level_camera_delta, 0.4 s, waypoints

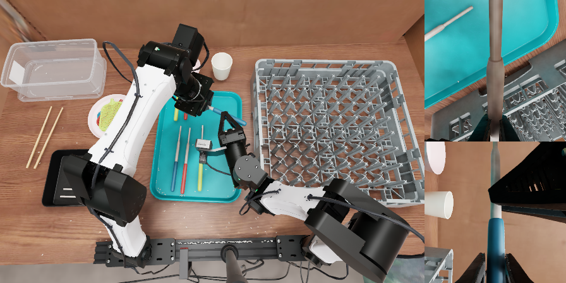R 32 588 281, -24 -3 97, -9 -99 -5, 13. L -19 583 314, 35 93 11, 46 -27 85, 8. Camera 793, 0 94 33, 100 1 0

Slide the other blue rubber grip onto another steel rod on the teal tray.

R499501498500499500487 L513499491499501500492
